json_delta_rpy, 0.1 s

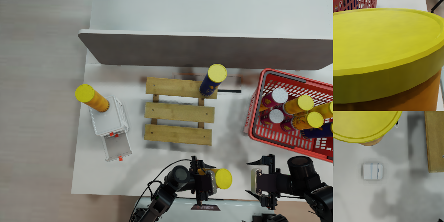R 230 -101 327, 4 61 -79, 100 -7 -1, 87. L 219 16 278, 10 -91 -39, -99 -13 3, 67. Camera 315 193 1079, 19 1 -98, 4 -100 -1

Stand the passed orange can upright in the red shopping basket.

{"right": {"position": {"x": -2.1, "y": 16.7, "z": -4.0}, "rotation": {"roll": 0.3, "pitch": 0.2, "yaw": 1.4}, "grip": 1.00}, "left": {"position": {"x": -0.3, "y": -5.7, "z": -2.6}, "rotation": {"roll": 0.5, "pitch": 0.1, "yaw": -0.1}, "grip": 0.29}}
